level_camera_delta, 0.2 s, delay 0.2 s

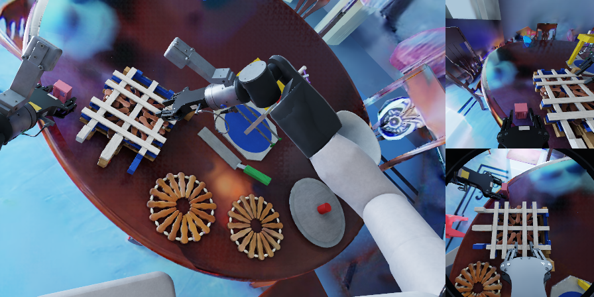R 159 607 458, -47 86 17, 33 0 94, 32. L -67 662 452, 30 53 79, 94 0 -35, 46. Camera 697, 40 77 49, 89 -46 0

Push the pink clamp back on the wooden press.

R486500505500499501499 L501504504500500500501
